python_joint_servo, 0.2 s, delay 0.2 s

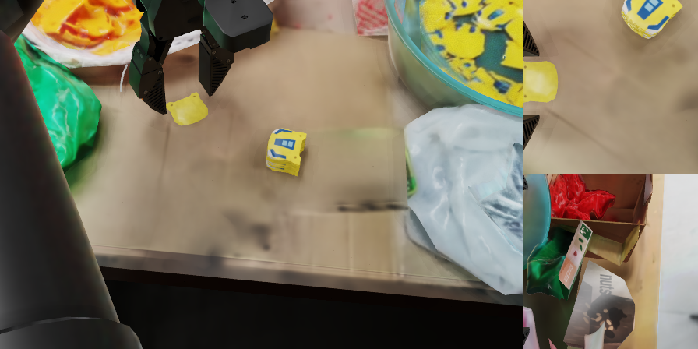R joints 3 -10 -34 -149 -7 66 43, 486 -338 286, 94 26 -24, 27 -96 1, 108. L joints 83 157 49 -47 8 -40 -58, 532 221 31, -1 1 -100, -46 89 1, 52. Camera -10 199 702, 54 -7 -84, -4 -100 6
right.servo_j([0.057, -0.173, -0.591, -2.599, -0.129, 1.148, 0.744])
right.gripper.move(0.108)
left.servo_j([1.451, 2.732, 0.847, -0.821, 0.136, -0.706, -1.004])
left.gripper.move(0.052)

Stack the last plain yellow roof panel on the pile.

left.servo_j([1.511, 2.774, 0.847, -0.728, 0.124, -0.734, -0.974])
